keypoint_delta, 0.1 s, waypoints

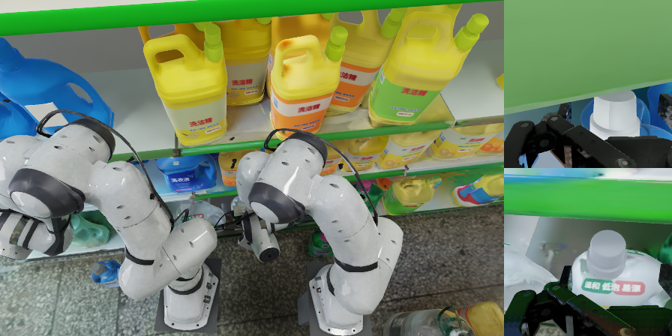R -7 1208 502, -21 62 76, 97 2 25, 88. L -589 884 545, 24 -1 97, 97 1 -24, 87. Camera 1138, 1 87 49, 100 -1 0

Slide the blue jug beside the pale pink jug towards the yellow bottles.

R500501500504499501495499499 L503499507503500500494501501
